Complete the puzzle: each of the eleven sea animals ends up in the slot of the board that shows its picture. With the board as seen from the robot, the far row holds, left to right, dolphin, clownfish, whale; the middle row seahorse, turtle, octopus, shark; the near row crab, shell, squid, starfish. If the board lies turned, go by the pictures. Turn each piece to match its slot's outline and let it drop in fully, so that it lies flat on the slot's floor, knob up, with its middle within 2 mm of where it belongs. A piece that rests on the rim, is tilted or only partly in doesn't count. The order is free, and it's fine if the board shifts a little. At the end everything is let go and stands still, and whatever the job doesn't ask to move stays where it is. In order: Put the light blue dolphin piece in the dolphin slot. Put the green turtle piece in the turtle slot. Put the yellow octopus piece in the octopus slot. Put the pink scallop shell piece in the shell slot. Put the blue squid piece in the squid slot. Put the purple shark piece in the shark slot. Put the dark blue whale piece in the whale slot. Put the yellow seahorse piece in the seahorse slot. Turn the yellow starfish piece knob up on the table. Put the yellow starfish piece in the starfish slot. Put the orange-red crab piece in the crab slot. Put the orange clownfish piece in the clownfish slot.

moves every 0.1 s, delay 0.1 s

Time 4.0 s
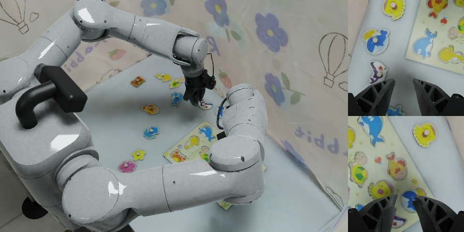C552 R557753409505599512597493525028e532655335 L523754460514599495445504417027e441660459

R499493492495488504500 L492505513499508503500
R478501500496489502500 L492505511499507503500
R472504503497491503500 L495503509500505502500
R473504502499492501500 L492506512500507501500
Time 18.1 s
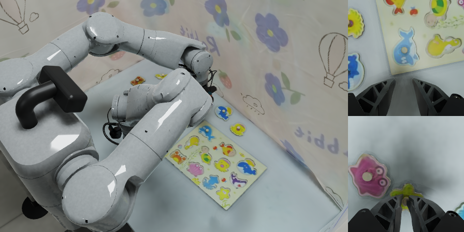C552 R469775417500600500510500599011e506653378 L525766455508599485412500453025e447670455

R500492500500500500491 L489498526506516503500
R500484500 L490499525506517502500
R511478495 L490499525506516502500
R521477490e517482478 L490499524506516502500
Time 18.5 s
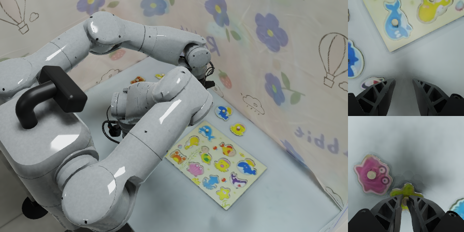C552 R470771416500600499510501600011e507650377 L521765464502600491404500473025e448669455

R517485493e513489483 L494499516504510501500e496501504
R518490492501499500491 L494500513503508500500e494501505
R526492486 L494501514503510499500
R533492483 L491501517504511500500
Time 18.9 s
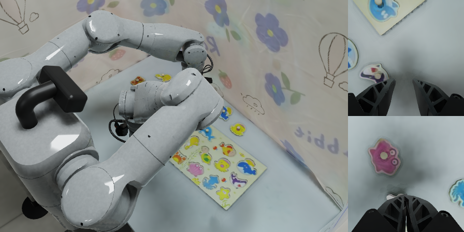C552 R479765411500600500508500600000e512644369 L517765473500600499400500493025e446668456

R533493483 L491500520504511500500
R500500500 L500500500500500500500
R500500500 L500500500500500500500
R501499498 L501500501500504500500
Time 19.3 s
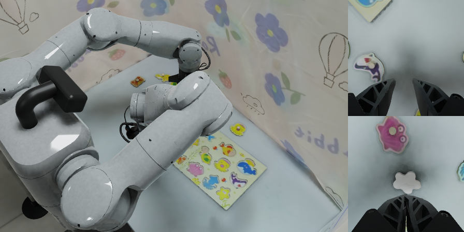C552 R484764409500600500509500600000e515642365 L515765477500600502400500499025e445667457

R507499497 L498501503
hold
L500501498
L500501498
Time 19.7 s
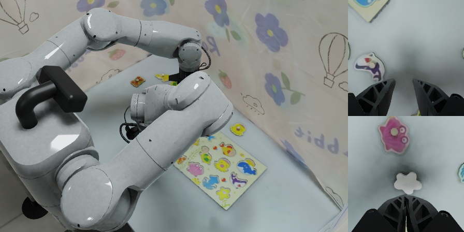C552 R485764408500600500509500600000e515641364 L515765478500600502400500501025e444667457

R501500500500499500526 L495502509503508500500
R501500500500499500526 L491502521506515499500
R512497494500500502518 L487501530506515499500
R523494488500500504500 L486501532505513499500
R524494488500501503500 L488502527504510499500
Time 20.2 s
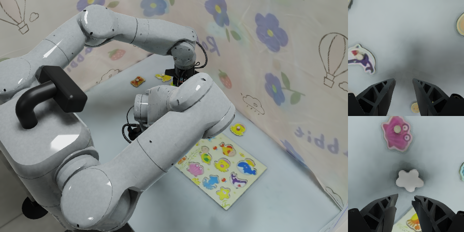C552 R488763407497600500507500600026e517640361 L511766487502600509402501521025e442666459

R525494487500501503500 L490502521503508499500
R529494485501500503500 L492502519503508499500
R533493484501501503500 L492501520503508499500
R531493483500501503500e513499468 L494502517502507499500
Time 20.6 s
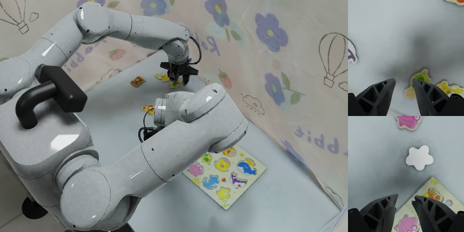C552 R500760400492600501508500600027e522637349 L507767497506599514406500535025e438665462

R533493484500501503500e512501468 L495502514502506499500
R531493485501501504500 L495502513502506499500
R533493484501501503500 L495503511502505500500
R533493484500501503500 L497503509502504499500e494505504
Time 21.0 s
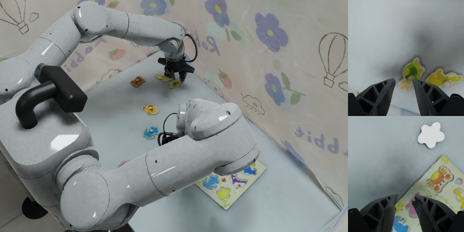C552 R511758394487599501507500600027e525637339 L505768502508598516409500543025e436665463

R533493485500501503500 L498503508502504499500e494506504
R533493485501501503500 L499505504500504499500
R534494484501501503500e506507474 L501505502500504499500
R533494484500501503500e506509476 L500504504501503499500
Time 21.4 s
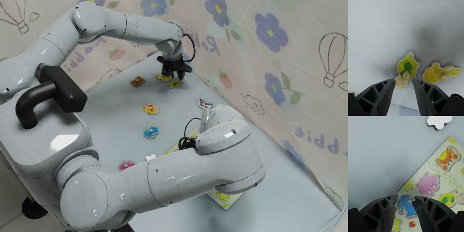C552 R526754386482598501507500600027e527638328 L505769505510598518413500549025e435667464

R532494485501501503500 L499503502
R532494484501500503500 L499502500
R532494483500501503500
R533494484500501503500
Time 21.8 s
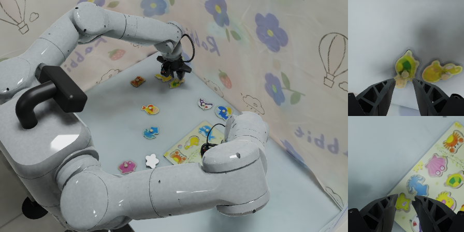C552 R538752379476597502507500600027e529641321 L504770506511598518413500550025e434667464

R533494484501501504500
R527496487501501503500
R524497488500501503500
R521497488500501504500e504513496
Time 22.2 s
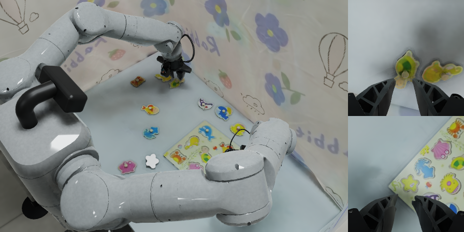C552 R549749374471596503507499600027e530643318 L504770506511598518413500550025e434667464

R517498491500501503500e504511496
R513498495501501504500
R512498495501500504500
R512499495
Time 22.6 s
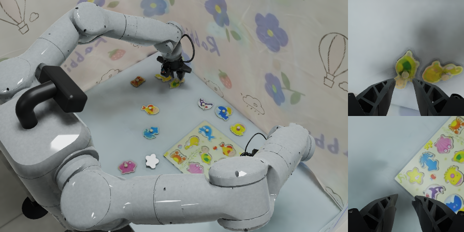C552 R555748370466594503508499600027e531647318 L504770506511598518413500550025e434667464

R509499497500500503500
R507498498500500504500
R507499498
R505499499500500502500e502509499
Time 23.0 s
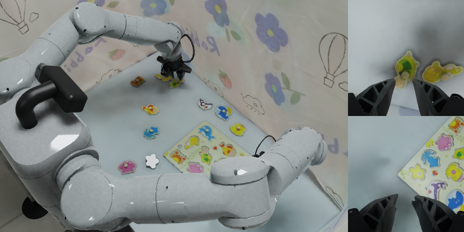C552 R558748368462593503509500600027e532649319 L504770506511598518413500550025e434667464

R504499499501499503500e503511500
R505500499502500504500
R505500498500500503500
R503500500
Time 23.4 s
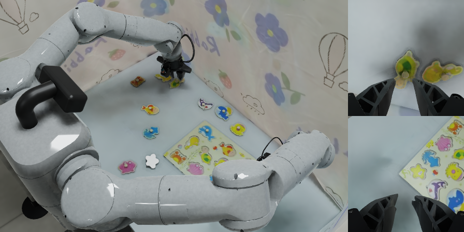C552 R560747367458591504508500600027e533652319 L504770506511598518413500550025e434667464

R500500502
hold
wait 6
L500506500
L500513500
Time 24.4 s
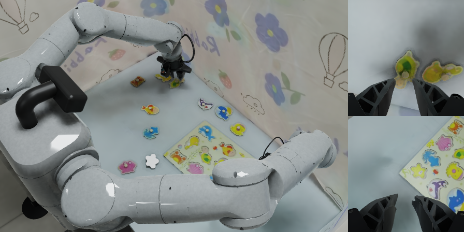C552 R560747368458591503508500600027e533653320 L505771506511598518413501550025e435668464

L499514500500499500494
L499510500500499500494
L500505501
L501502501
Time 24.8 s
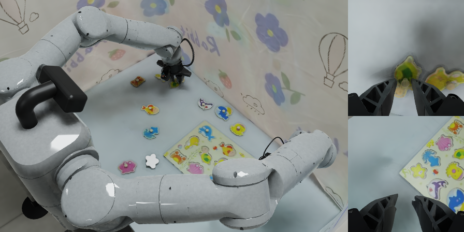C552 R560747368458591503508500600027e533653320 L504775506511598518413501549020e435670464

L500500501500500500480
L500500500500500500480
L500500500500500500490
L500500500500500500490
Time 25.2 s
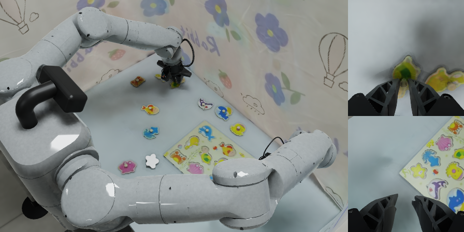C552 R560747368458591504508500600027e533653320 L504775506511598518413501549011e435670464

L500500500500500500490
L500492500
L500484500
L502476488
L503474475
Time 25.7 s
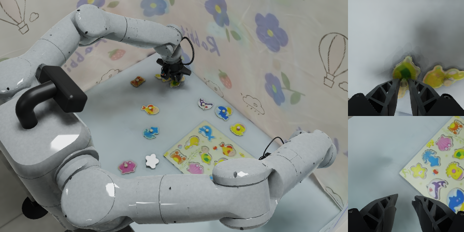C552 R560747368458591504508500600027e533653320 L504770504510598519413500549011e434667464

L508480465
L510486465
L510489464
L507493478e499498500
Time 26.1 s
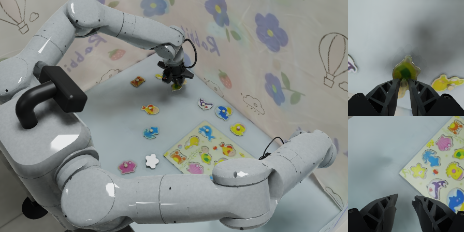C552 R560747368458591504508500600027e533653320 L506765492510598518413500549011e432661465

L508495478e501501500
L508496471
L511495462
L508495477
